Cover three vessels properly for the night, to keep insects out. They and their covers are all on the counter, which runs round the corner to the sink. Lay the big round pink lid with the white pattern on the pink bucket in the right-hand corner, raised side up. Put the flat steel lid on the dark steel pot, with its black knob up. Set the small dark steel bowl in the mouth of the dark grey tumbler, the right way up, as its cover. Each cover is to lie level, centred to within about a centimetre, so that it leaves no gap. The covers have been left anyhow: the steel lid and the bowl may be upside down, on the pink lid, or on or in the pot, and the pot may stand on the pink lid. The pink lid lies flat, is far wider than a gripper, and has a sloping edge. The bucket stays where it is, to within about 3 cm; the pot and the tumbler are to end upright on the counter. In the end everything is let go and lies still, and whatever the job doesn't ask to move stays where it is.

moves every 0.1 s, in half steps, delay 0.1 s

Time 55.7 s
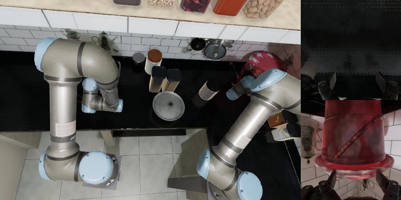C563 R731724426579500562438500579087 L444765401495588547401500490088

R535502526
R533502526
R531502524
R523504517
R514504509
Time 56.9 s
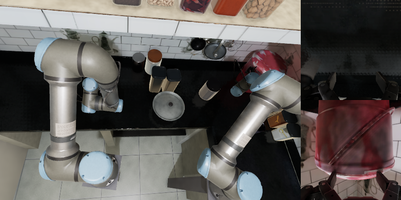C563 R740724432579501562438500579087 L444765401495588547401500490088

R448500459
R429494446
R433494449
R454496462
R479496485
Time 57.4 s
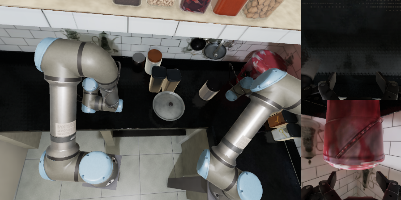C563 R728724423579501562438500579087 L444765401495588547401500490088

R492496494
R500496500
hold
hold
hold
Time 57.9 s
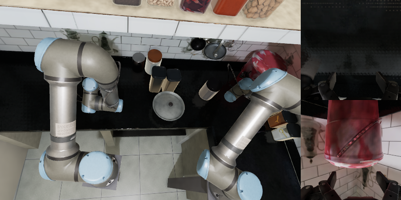C563 R726724421579501562438500579087 L444765401495588547401500490088

hold
hold
hold
hold
hold
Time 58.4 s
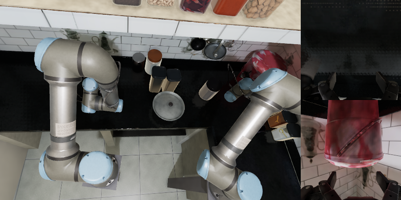C563 R726724421579501562438500579087 L444765401495588547401500490088

hold
hold
hold
hold
hold
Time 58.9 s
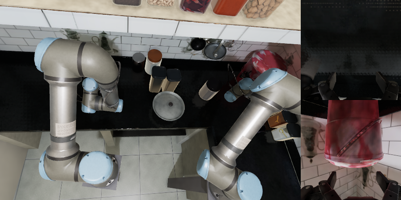C563 R726724421579501562438500579087 L444765401495588547401500490088

done
